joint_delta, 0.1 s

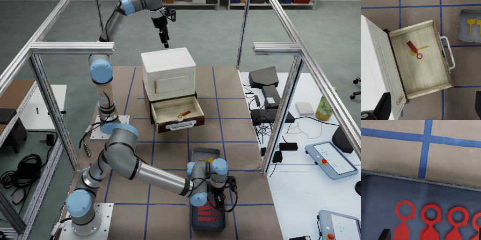R joints 87 -57 85 -120 -89 -10, 690 -270 72, 0 0 -100, 12 -99 0, 88. L joints -73 -91 -32 -132 86 16, 426 336 692, 26 0 -97, -1 -100 0, 87. Camera 496 -1158 1490, 0 74 -68, 100 0 0

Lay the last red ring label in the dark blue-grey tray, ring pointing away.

R562531418547498522501 L500500500500500500501
